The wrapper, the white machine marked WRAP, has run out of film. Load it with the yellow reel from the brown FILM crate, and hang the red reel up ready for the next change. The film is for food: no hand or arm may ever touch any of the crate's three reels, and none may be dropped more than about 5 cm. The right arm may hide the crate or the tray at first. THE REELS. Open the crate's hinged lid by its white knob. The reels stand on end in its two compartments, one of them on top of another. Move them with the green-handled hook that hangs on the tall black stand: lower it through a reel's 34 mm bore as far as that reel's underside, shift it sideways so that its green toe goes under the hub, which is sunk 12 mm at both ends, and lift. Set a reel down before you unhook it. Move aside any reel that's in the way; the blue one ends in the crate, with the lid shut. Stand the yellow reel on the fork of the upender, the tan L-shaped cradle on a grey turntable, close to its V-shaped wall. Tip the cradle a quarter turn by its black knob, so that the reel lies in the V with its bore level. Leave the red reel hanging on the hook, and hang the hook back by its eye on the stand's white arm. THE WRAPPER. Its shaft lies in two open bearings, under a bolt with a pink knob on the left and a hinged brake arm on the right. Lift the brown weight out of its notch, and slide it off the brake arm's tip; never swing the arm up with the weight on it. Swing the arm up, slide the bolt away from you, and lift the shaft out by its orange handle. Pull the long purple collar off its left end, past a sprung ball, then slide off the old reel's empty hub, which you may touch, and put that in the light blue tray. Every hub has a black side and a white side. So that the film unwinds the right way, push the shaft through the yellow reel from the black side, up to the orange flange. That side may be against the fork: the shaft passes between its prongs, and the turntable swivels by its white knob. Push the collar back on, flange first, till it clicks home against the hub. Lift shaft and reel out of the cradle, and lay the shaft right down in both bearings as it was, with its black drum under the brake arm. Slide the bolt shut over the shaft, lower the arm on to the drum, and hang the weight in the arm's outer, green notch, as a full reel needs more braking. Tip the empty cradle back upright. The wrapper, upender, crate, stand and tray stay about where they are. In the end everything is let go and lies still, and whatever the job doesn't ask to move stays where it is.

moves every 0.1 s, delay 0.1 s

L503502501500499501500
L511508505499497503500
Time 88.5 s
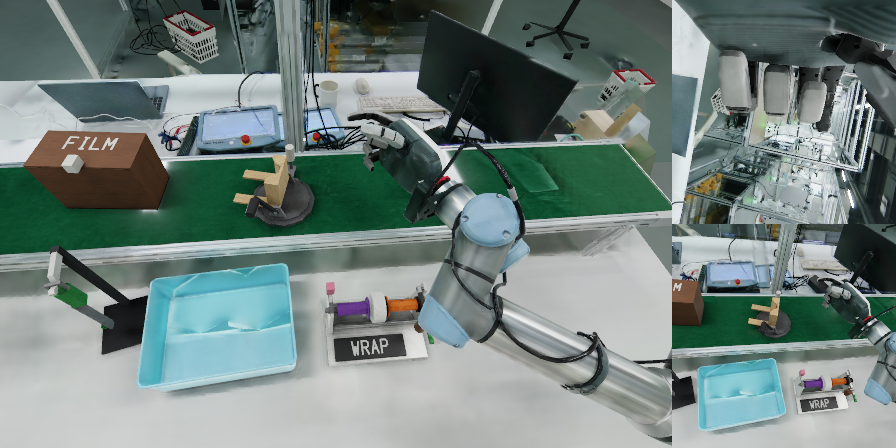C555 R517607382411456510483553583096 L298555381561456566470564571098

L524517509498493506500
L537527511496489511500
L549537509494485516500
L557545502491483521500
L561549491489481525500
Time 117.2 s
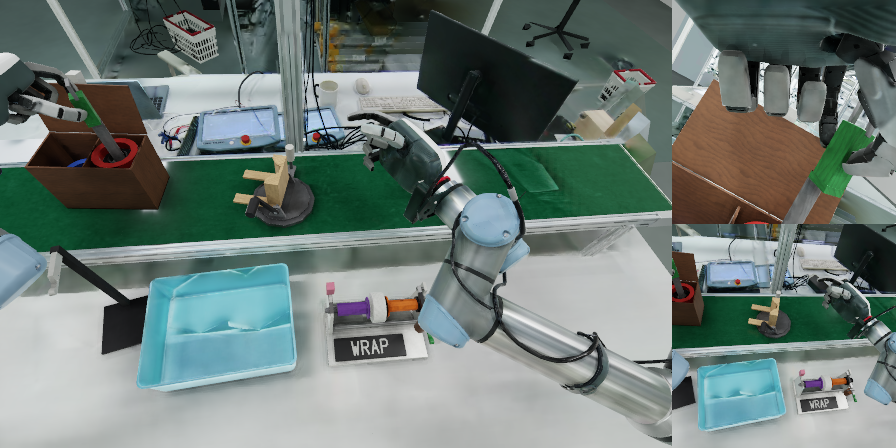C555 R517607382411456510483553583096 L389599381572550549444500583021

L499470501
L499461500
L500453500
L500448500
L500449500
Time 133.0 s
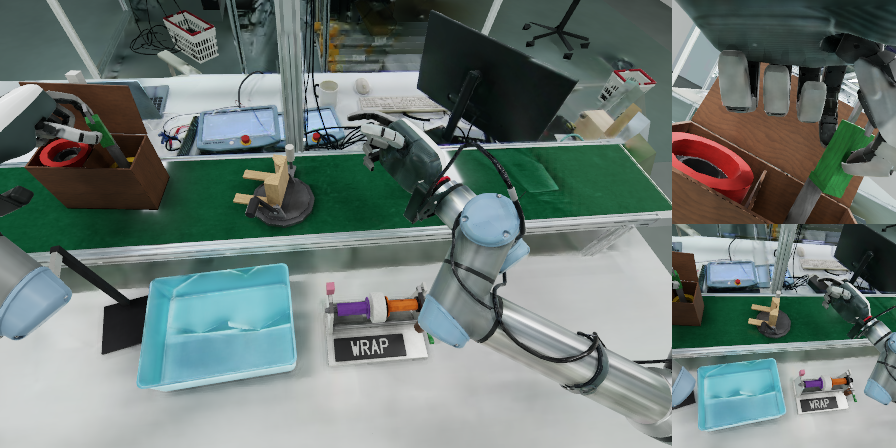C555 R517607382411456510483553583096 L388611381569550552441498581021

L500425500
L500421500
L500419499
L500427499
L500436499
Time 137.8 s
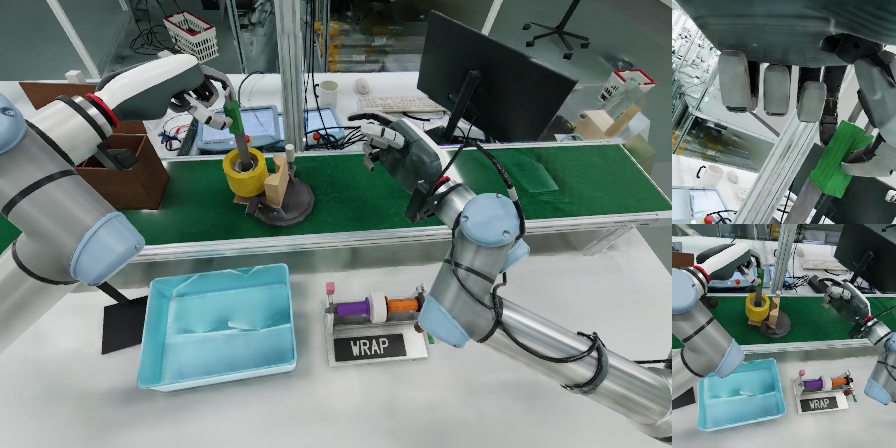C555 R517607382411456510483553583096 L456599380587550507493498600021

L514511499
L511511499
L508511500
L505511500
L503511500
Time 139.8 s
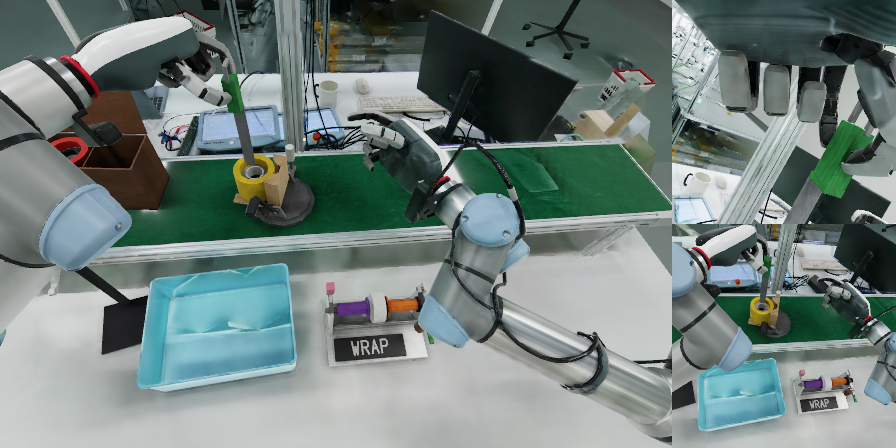C555 R517607382411456510483553583096 L459582375587550504496498600021

L491487501500505500490
L494494501
L496498501
L497499501
L498500501
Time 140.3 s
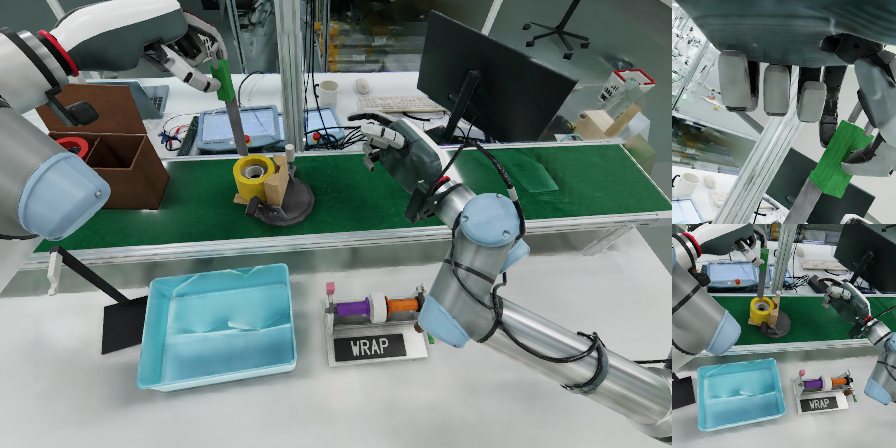C555 R517607382411456510483553583096 L457577375587550499502498600021

hold
hold
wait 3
L482502506500494500490
L433506519498481499490
L364510529498463499490
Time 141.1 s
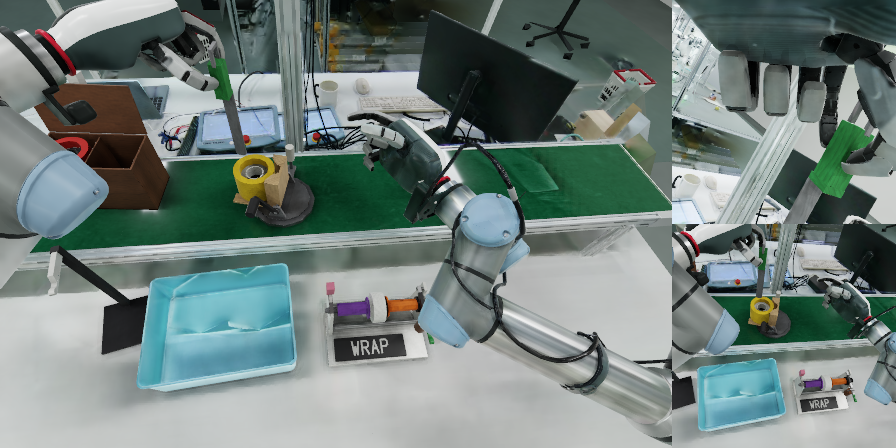C555 R517607382411456510483553583096 L455577376587549500501498600021

L373507526498465499490
L398505519499473499490
L358504511499463500490
L388502506500471500490
L337501496501459501490
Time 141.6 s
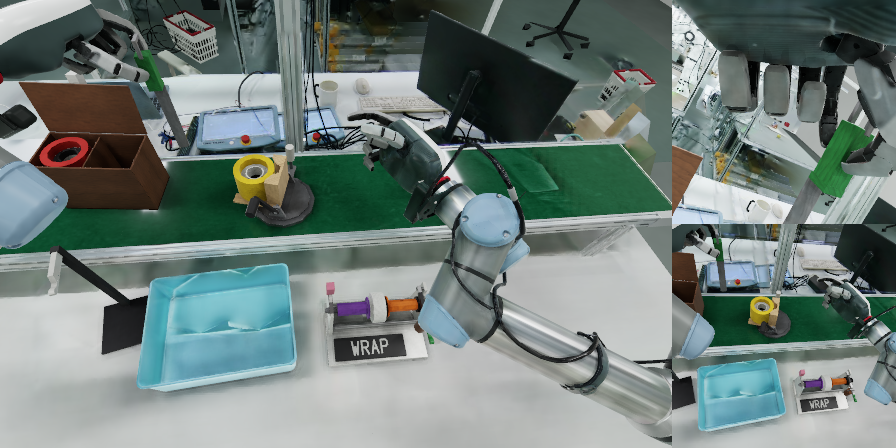C555 R517607382411456510483553583096 L420580383583549527468501595021

L371499493501467501490
L349497481502462501490
L388497482501472501490
L399496479501475501490
L433497483501483501490
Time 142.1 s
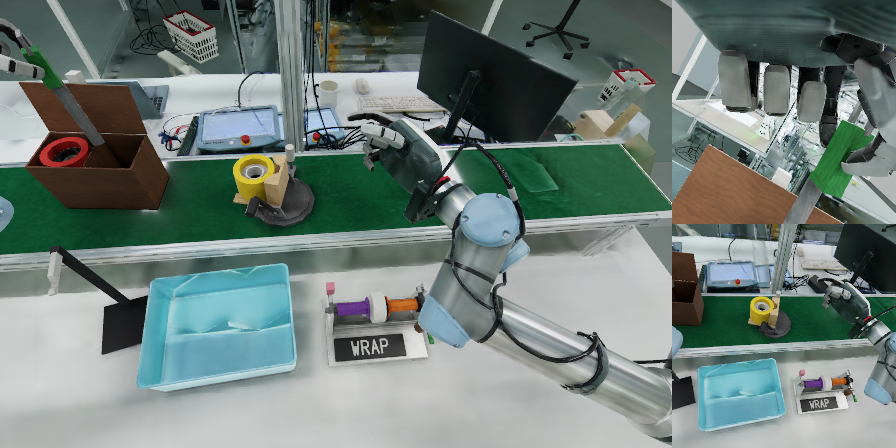C555 R517607382411456510483553583096 L379580381567549556436499577021

L457497488501489501490
L477498493501494500490
L489498496
L495498498
L498499499
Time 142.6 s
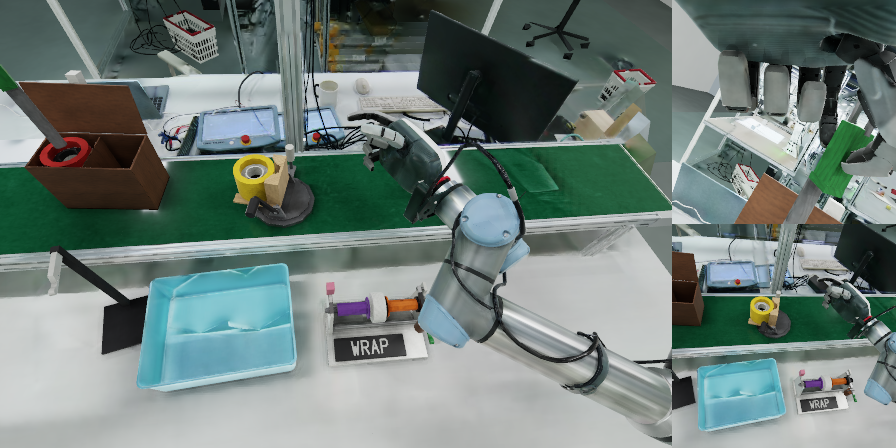C555 R517607382411456510483553583096 L366579378560549563428498569021

hold
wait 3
L501505499
L501510498500501501490
L501516498
L502521499
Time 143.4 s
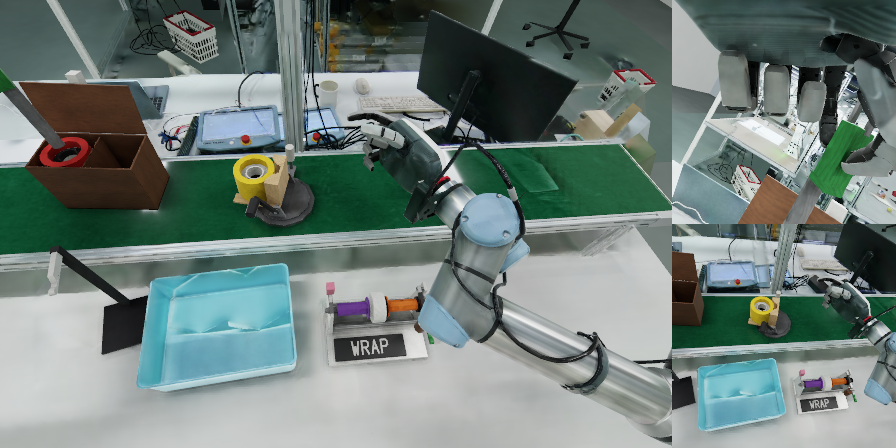C555 R517607382411456510483553583096 L365580377559549564428498569021

L502524500
L502525500
L501526500
L501523500
L501523500
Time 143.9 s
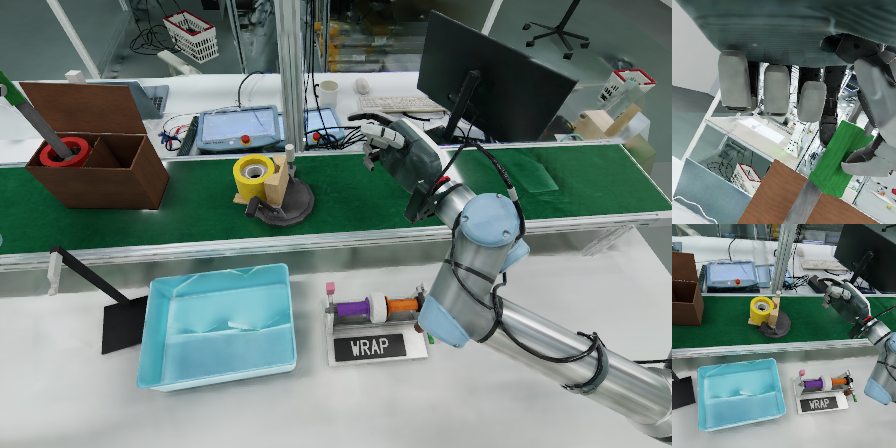C555 R517607382411456510483553583096 L365586377559549564428498569021

L501523500
L501524500
L501525500
L501526501
L501523501
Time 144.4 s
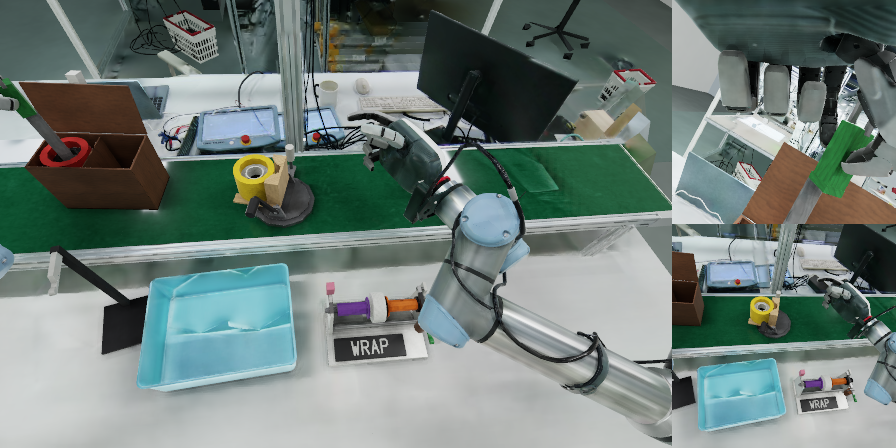C555 R517607382411456510483553583096 L365593377560549564428498569021

L501520501
L501517501
L501513500
L501511500
L501508500
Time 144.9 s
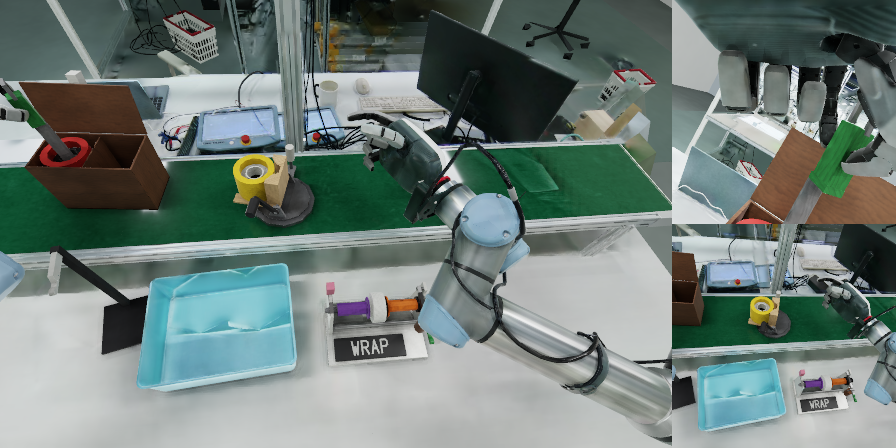C555 R517607382411456510483553583096 L365598377560549564428497569021

L500506500
L498504504
L495503507
L493501510
L491499511
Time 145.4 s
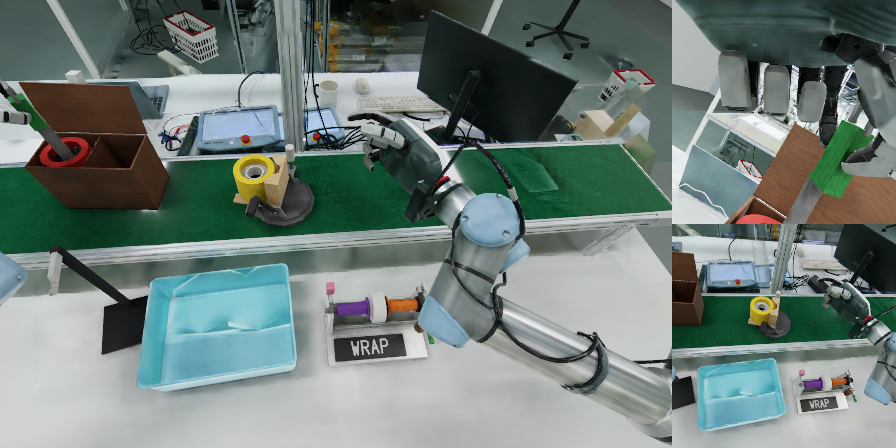C555 R517607382411456510483553583096 L365600377559549563428498569021

L493497509
L495497507
L498495504
L499493503
L500487502
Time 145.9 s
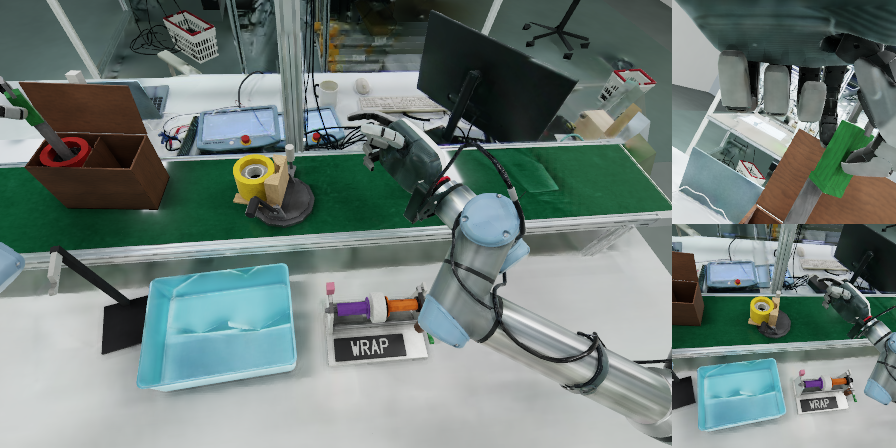C555 R517607382411456510483553583096 L363599379560549563428498569021

L500483501
L500472501
L501463501
L501454500
L501450500
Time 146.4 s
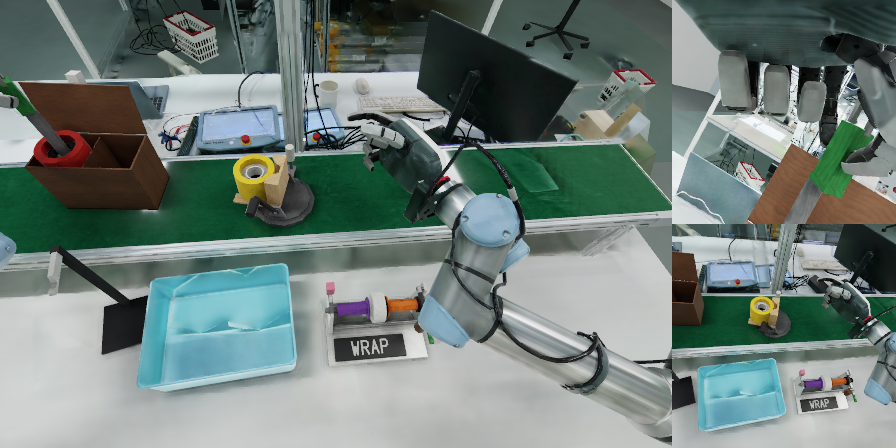C555 R517607382411456510483553583096 L363592380559549563428498569021

L501450500
L501452500
L501465500
L501477500
L501488500
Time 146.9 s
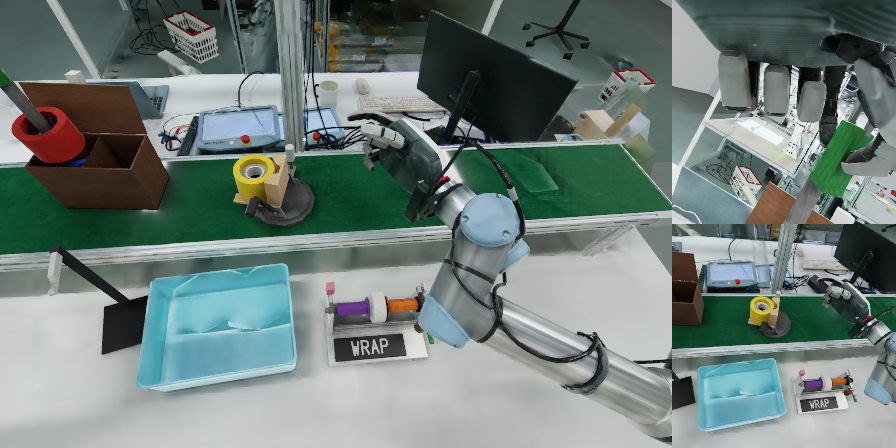C555 R517607382411456510483553583096 L363578380560549563428498569021

L501494500
L500498501
L500499501
hold
hold
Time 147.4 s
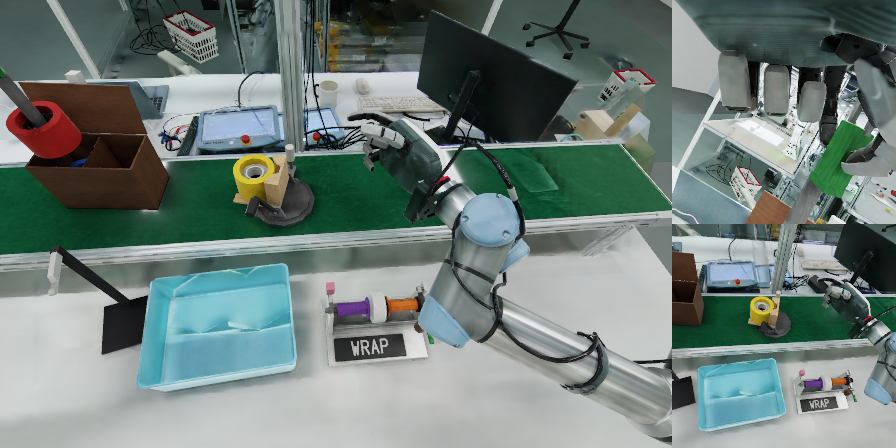C555 R517607382411456510483553583096 L363576380560549563428498569021

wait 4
L498501499500496498490
L495501499499492497490
L491502497498487495490
L489500494497483494490
L486498490497478494490
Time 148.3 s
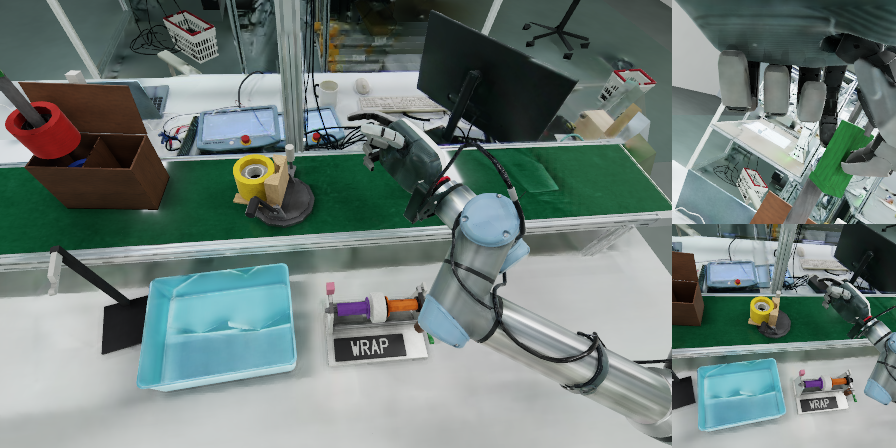C555 R517607382411456510483553583096 L362576380557549566424500565021

L485494485498475495490
L485489480498473496490
L485484475499472498490
L487478471500473500490
L490473468501475503490
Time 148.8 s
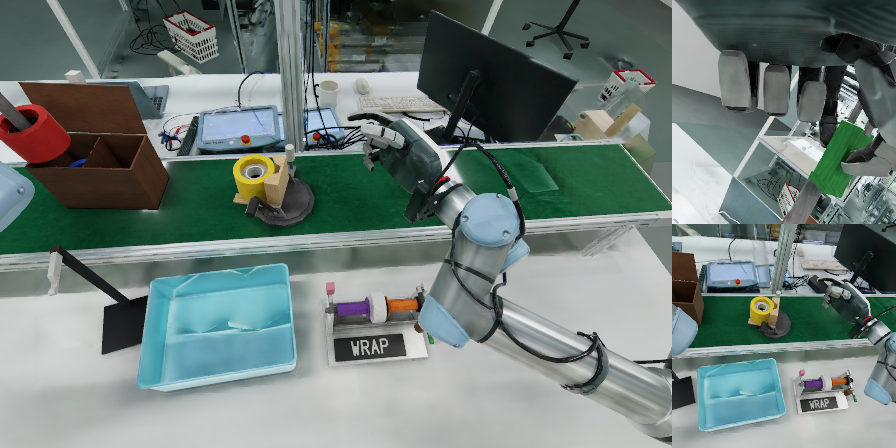C555 R517607382411456510483553583096 L357574375541548578410505544021

L493470468501477504490
L497469470501481505490
L499471474501485505490
L500477480501489505490
L501484487501493503490
